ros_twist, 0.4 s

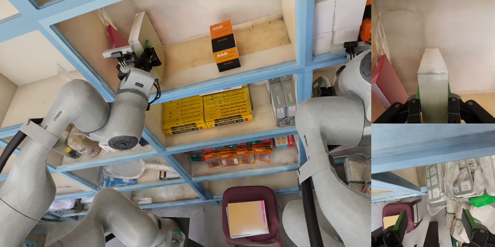R 346 -361 284, 48 1 -88, -3 -100 -3, 87. L 455 185 511, 100 6 -1, 6 -100 -1, 34. Camera -158 -197 1006, 51 34 -79, 10 -94 -33

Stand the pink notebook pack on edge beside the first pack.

right_twist: {linear: {x: 0.000, y: 0.000, z: 0.000}, angular: {x: 0.00, y: 0.00, z: 0.00}}
right_gripper: {position: 0.087}
left_twist: {linear: {x: 0.007, y: 0.000, z: -0.016}, angular: {x: 0.00, y: -0.07, z: 0.00}}
left_gripper: {position: 0.000}
